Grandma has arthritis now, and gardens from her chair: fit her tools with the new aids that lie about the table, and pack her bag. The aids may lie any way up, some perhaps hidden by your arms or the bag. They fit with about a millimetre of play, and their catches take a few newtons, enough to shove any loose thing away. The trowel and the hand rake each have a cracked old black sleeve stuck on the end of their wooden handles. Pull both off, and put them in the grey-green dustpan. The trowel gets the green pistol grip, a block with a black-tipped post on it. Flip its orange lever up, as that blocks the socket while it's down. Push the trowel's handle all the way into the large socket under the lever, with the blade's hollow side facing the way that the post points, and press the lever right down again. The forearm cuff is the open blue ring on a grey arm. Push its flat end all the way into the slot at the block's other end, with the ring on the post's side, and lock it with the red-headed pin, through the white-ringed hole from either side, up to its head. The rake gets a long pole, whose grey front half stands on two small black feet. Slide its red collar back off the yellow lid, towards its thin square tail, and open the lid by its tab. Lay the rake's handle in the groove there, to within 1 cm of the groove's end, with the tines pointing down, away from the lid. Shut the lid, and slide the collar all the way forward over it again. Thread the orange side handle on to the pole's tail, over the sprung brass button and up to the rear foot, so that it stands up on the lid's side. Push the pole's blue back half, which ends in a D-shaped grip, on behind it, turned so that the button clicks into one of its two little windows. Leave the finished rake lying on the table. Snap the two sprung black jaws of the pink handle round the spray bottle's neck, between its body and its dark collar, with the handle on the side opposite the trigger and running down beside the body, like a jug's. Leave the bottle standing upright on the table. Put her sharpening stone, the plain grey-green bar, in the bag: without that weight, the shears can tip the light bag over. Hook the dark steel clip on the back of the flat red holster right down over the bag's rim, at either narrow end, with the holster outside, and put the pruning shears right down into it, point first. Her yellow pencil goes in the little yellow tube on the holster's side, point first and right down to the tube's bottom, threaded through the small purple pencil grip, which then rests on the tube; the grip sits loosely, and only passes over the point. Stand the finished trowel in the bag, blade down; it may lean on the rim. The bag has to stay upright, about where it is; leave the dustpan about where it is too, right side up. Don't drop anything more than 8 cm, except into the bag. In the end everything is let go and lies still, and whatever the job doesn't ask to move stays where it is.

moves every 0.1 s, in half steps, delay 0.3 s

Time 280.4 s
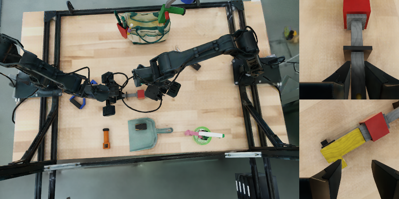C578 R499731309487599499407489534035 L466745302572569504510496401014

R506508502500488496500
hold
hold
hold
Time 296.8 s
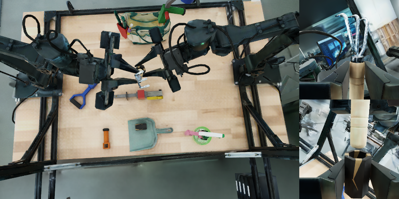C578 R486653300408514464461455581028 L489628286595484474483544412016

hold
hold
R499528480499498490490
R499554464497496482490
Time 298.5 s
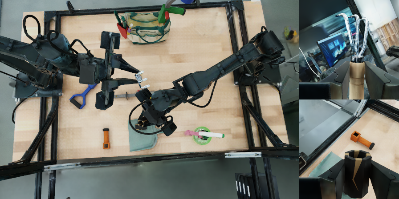C578 R486712264438566458438493578028 L490628286595485474483544412016

R505598452508500478490
R504582476505500486490
R501564492
R500542500
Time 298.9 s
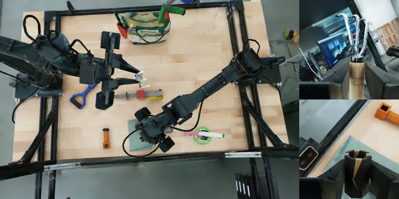C578 R487730253450578462438499579028 L490628286595485474483544412017

R500524500
R500512502500500500514
R500506500500500500514
R500502502500502500512
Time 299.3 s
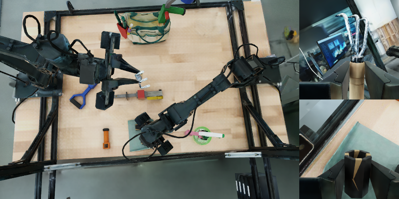C578 R488742251454580463438501579028 L490628286595485474483544412017

hold
R502504502
hold
hold
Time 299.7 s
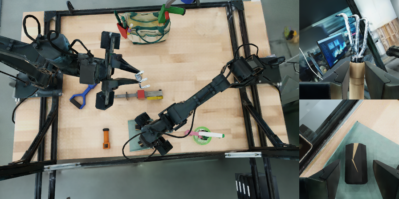C578 R488743252453580463438501579040 L490628286595485474483544412017

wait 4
R508490505 L477494508
R513478509498498500500 L451486514
R530452524 L436496521499502508490
R546432535 L436514525499502514490
R561420545502500500500 L482564521496504530490
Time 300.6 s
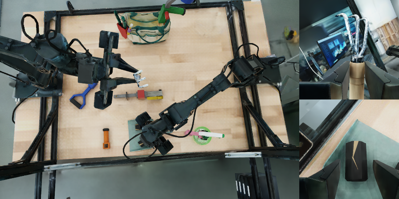C578 R489741252453580463438501579040 L487628287595485474483544412017

R569420549 L527604514493506542490
R576426554502500498500 L549626514490506549490
R580432558 L549626514488504549490
R588442559 L549622516486500549490
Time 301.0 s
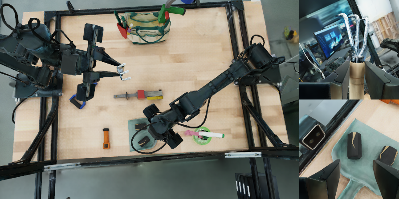C578 R498727259453580462438501579040 L479634291596498472476539411017

R590450561502502498500 L549620514484500551490
R594462563 L549620516482498551490
R596466563 L547622517480496551490
R597480567502500498500 L547622517480494551490
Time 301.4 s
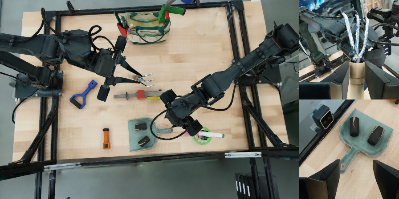C578 R517713272454581463438501579040 L490662294590533470463518409017

R597488567 L547620517478492551490
R584498558 L549618518478490551490
R569502547502500498500 L549618518476488550490
R538502525 L549618520476486550490
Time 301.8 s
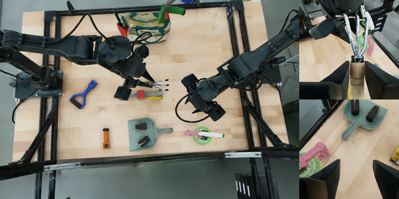C578 R536708286455582464439501579040 L500687298574558467465491407017

R512502507 L547618519474484550490
L547616519474482550490
L547618519474482552490
L539598517477482544490
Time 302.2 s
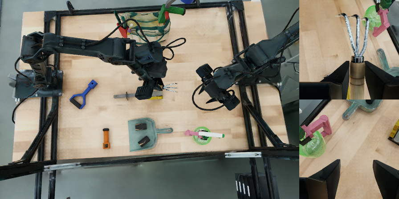C578 R545708292455582465439500579040 L509711302554576463483466407017

L531580514481484535490
L518542507491492517490
L506512500
L502498498
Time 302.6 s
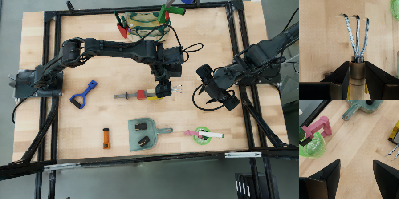C578 R545708292455582465439500579040 L517732307534583456508451413017

L502496498
L502496500
hold
hold
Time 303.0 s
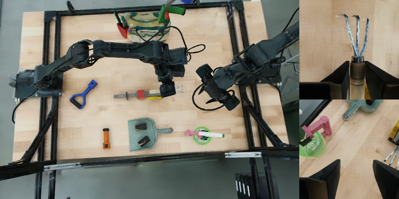C578 R545708292455582465439500579040 L518734307532583455511450414017

L498512500
L498524498500500502490
L496538498
L496542500500502504490
L494540500
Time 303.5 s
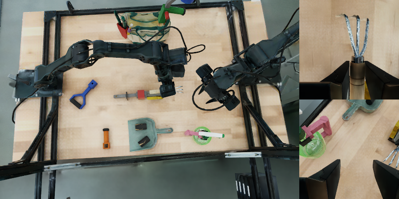C578 R545708292455582465439500579040 L518736306532583455510450414017

L494530500
L490518497
L490510499
L494504500500500500514
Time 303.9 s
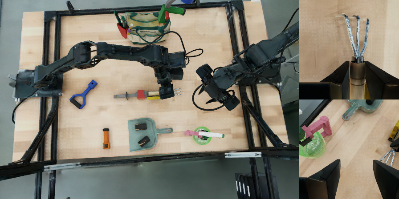C578 R545708292455582465439500579040 L517743306530584455511450414017

L498500500500500500512
L498500500500500500510
hold
hold
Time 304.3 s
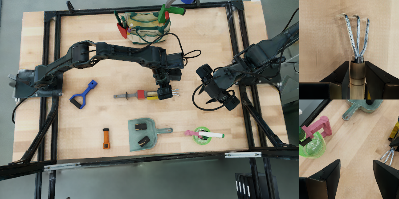C578 R545708292455582465439500579040 L516745306530584455511450414022

hold
hold
hold
hold
